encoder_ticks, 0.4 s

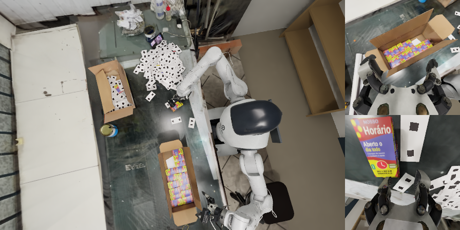R joints 27 -20 -38 -111 1 12 60, 379 -317 29, 15 8 -99, 48 -88 1, 62. L joints 114 -29 -162 -117 -9 -19 -80, 356 442 347, 75 -32 -58, -40 -92 0, 120. Camera 475 48 1388, -2 -17 -99, -99 12 0
2354,1822,1614,783,2057,2179,2729,62,3342,1713,207,717,1951,1837,1142,120

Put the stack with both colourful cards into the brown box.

2343,1818,1611,711,2056,2257,2714,62,3342,1713,207,717,1951,1837,1142,120
